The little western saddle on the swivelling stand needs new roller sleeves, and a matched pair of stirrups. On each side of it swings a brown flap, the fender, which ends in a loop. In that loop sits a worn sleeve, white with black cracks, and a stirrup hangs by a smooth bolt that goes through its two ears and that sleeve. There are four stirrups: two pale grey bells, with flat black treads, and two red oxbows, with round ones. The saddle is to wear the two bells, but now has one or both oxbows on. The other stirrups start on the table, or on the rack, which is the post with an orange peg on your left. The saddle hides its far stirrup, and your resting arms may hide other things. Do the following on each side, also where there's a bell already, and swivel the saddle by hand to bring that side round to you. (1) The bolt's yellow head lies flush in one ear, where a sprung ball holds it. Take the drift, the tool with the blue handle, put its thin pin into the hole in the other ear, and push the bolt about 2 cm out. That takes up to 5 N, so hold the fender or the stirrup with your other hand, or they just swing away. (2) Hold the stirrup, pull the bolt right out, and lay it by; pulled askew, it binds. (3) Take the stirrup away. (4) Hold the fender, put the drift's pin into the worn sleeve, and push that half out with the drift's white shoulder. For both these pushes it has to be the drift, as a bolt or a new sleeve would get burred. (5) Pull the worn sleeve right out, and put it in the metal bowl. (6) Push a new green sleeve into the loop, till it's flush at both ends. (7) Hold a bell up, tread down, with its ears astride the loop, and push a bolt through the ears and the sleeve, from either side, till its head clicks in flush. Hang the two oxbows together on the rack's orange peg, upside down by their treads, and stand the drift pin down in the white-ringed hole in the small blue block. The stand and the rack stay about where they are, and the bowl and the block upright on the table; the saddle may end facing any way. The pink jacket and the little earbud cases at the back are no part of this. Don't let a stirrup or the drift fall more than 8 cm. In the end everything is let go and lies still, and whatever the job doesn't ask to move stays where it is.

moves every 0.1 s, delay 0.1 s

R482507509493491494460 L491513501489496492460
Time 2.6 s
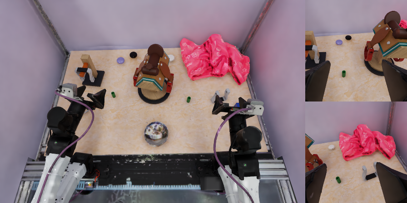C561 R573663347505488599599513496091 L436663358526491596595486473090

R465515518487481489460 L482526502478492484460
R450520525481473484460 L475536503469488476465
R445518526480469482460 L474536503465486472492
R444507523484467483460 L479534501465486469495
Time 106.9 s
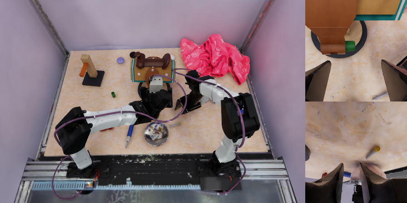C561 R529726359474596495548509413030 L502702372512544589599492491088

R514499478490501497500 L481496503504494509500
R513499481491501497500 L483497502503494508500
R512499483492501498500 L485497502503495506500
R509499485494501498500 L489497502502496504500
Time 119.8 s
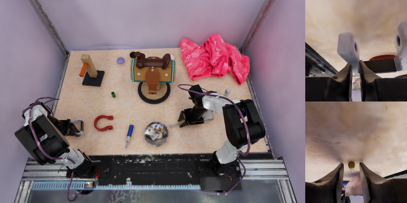C561 R532737348474596494524500403030 L401723333515599500513498599009

L525469502502533520491
L523478504505535524491
L519481508508535527491
L517482512511534528491
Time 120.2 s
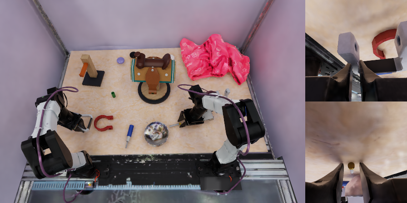C561 R532737348474596494524500403030 L411716334499600501546500589009

L517483514514533529491
L518484518517531529491
L518485522521530528491
L521486526524529527491
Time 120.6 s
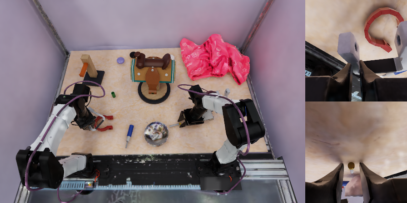C561 R532737348474596494524500403030 L422712336479596517578507562009

L523485529527529526491
L529484533531528524491
L534483537535527522491
L543482542538526518491
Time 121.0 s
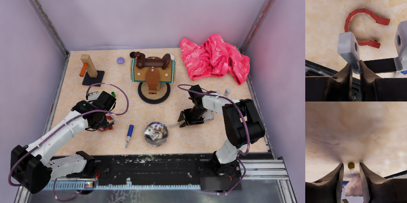C561 R532737348474596494524500403030 L434712339470582548595519527009

L550481546541526515491
L559483549541524511491
L565485551540522507491
L570487551537518502491
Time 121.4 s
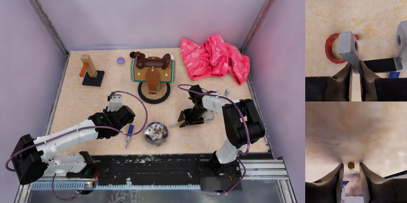C561 R532737348474596494524500403030 L448713346479563575596527505009

L573486551535514498491
L576488549531511494491
L577490547527508492491
L565490541522505491491
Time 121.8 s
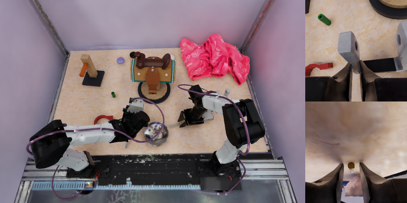C561 R532737348474596494524500403030 L467720357492544589594533492009

L555486537519502490491
L545478534516500488491
L538475531514498488491
L526475523511497490491
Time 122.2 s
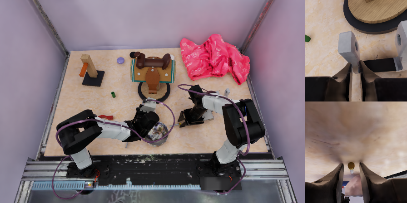C561 R532737348474596494524500403030 L482726365498536593594532489009

L516476517510497492491
L510477513508496493491
L507477512508496493491
L506479511507496494491
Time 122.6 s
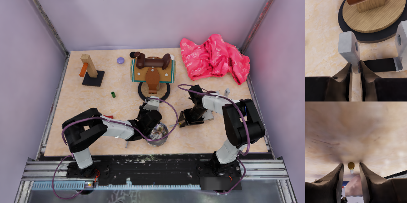C561 R532737348474596494524500403030 L484725367499534594595531490009

L507479511507496494491
L506481510506497495491
L505487507505498496491
L501494503502499498491
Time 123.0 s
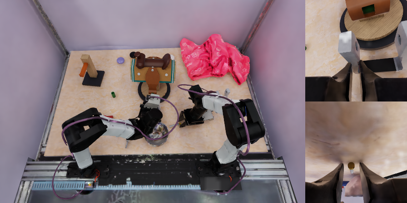C561 R532737348474596494524500403030 L486720369498528596596526494009

hold
hold
hold
R499500500500500500470
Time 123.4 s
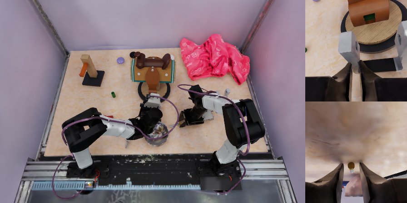C561 R532737348474596494524500403030 L486720370498527596596526495009

R499500500500500500470
R499500500500500500482
R500501501500500500489
R500501501500500500489
